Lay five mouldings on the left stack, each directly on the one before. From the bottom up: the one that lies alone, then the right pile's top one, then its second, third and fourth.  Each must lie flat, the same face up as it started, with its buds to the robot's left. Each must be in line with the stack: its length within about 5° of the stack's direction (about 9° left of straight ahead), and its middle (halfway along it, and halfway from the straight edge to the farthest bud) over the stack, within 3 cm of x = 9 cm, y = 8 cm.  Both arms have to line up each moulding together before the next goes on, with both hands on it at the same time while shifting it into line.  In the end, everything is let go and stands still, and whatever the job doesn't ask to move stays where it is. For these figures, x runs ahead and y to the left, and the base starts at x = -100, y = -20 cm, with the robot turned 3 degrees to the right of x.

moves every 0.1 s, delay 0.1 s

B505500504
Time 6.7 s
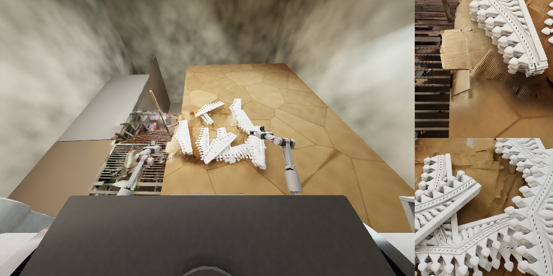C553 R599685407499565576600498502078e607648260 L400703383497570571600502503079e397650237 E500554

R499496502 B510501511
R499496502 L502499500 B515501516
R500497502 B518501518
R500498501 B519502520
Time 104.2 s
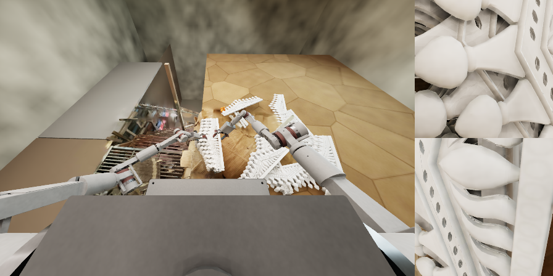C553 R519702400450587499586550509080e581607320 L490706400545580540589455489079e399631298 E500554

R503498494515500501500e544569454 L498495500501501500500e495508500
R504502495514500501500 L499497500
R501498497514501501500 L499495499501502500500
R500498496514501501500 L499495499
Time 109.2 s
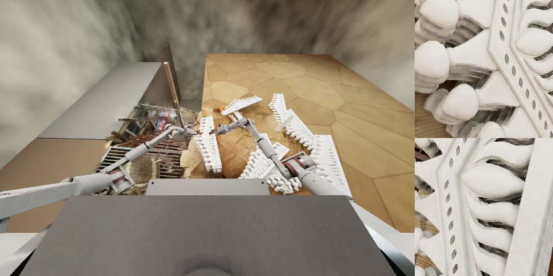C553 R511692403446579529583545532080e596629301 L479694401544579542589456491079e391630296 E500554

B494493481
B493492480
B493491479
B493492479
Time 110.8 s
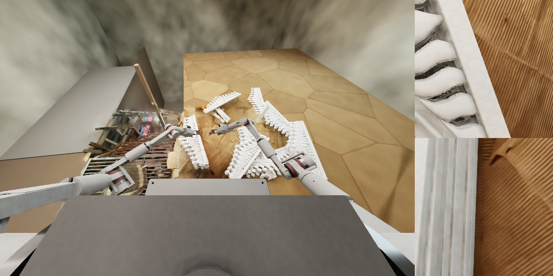C553 R511692403446579529583545532080e595629302 L479694401544579542589456491079e390630296 E500554

B511488479
B512488479
B513488480
B513488480
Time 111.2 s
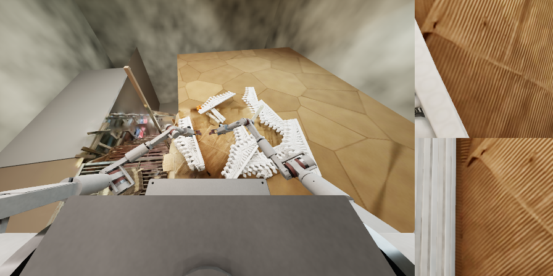C553 R511692403446579529583545532080e595629302 L479694401544579542589456491079e390630296 E500554

B513488480
B513488480
B513488479
B513488479
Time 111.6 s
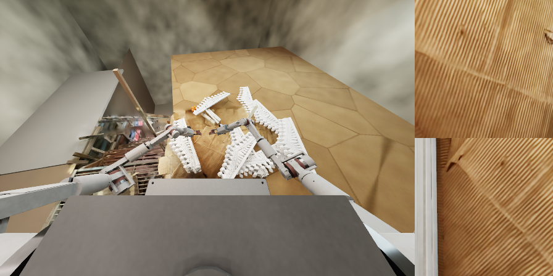C553 R511692403446579529583545532080e595629302 L479694401544579542589456491079e390630296 E500554

B513488479
B513488479
B513488479
B513488479
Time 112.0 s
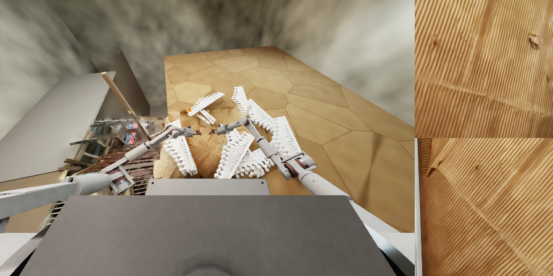C553 R511692403446579529583545532080e595629302 L479694401544579542589456491079e390630296 E500554

B512488479
B512489480
B512489479
B513489479
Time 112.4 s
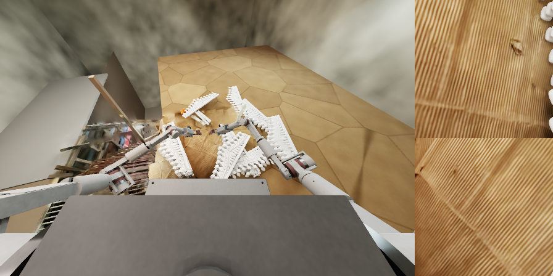C553 R511692403446579529583545532080e595629302 L479694401544579542589456491079e390630296 E500554

B510491485
B507494491
hold
hold
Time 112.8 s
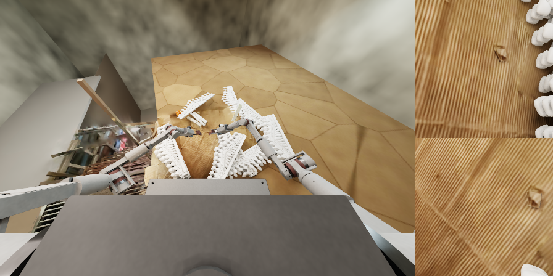C553 R511692403446579529583545532080e595630302 L479694401544579542589456491079e390630295 E500554

hold
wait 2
R503502496500502500500 L503501499500502500500
R506503493500504500500 L507502497500503500500
R518507481500508500500 L520505491500508500500
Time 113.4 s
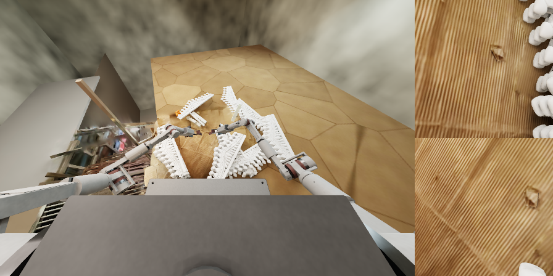C553 R512692402447579531584545529080e598632297 L479694401545579541589455490079e391629297 E500554

R528509470500513500500 L532508485500514500500
R533513464500515499500 L536509485500515500500
R535514461500516499500 L538509484500516500500
R535513461500516500500 L539509483500516500500
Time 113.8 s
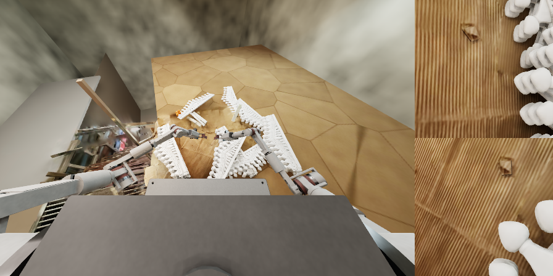C553 R525695388456579542589545509080e608641280 L495698394553579529584455469079e396626302 E500554

R535513460500516500500 L539509484500516500500
R535514460500516500500 L539509483500516500500
R534513460500516500500 L539508484500516500500e537494508
R531514463500514499500e513506453 L537510485500515500500e539494506
